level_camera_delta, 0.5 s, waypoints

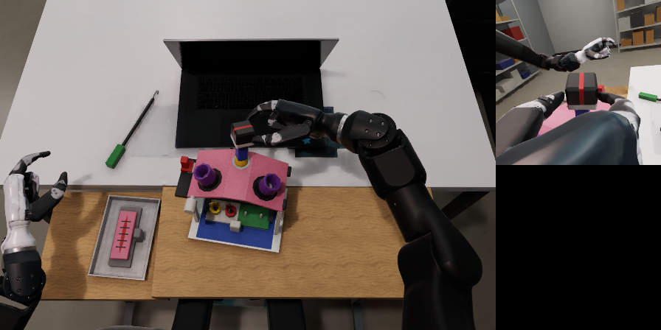R 7 631 400, -91 10 -40, -37 25 90, 39, tips 10 89 163, 11 149 178, -5 101 117, -19 108 113, -38 117 110. L -365 693 362, 64 14 75, -55 -59 58, 40, tips 10 100 159, 11 162 162, 26 112 111, 34 109 111, 57 108 108. Camera 880, 0 88 47, 100 0 0

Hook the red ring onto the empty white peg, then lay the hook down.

R663519485532556526507t500500500i500499500r500500500 L497568592477450534499t500501500i500499500
